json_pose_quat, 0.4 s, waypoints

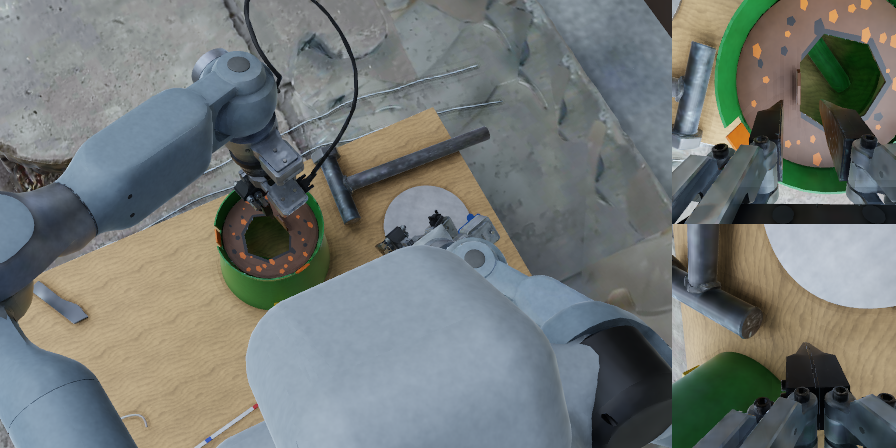R 364 -198 188, 55 16 -82, -79 -22 -57, 0. L 444 -59 314, -13 -5 -99, -25 97 -2, 24. Camera -29 67 1481, 33 -16 -93, -43 -90 0
{"right": {"position": [0.364, -0.198, 0.188], "rotation": [0.239, -0.760, 0.577, -0.178], "gripper": 0.000}, "left": {"position": [0.444, -0.059, 0.314], "rotation": [0.066, 0.127, -0.990, 0.017], "gripper": 0.024}}

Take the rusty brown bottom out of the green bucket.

{"right": {"position": [0.364, -0.198, 0.187], "rotation": [0.239, -0.760, 0.578, -0.178]}, "left": {"position": [0.439, -0.061, 0.280], "rotation": [0.069, 0.125, -0.990, 0.015], "gripper": 0.022}}
